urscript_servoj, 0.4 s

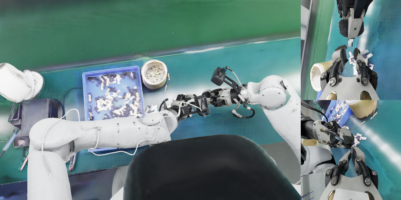R joints -84 -35 80 -101 -1 -34 63, 347 -206 101, 14 81 -56, 68 -49 -54, 1. L joints 20 -76 15 -99 56 21 -33, 354 -164 82, 45 -68 -58, -87 -19 -45, 19. Camera 184 29 978, 21 -3 -98, -15 -99 0
servoj([-1.4628, -0.6050, 1.3995, -1.7701, -0.0094, -0.5857, 1.1015]) # right
rq_move(253) # right
servoj([0.3436, -1.3337, 0.2578, -1.7237, 0.9786, 0.3591, -0.5708]) # left
rq_move(214) # left

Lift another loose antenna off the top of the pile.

servoj([-1.6923, -0.2955, 1.4490, -1.7524, -0.9420, -1.0011, 0.1132]) # right
rq_move(255) # right
servoj([0.3390, -1.4837, 0.1423, -1.6458, 0.7335, 0.3956, -0.9162]) # left
rq_move(169) # left
